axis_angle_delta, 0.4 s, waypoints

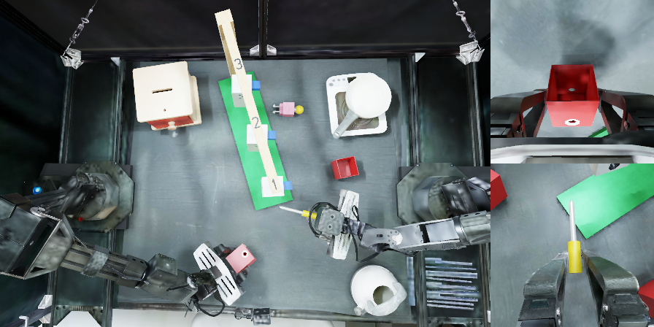R -40 -125 105, 17 66 -73, 97 -24 1, 14. L -165 58 48, 5 -40 -92, 72 65 -24, 49. Camera 3 2 851, 11 5 -99, 1 -100 -5

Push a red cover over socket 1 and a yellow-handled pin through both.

right position: 4.0 -2.6 2.0; rotation: 0.02 0.07 1.00 8.9; gripper: 0.0
left position: 1.8 -0.8 1.1; rotation: -0.26 0.75 0.61 17.5; gripper: 3.8
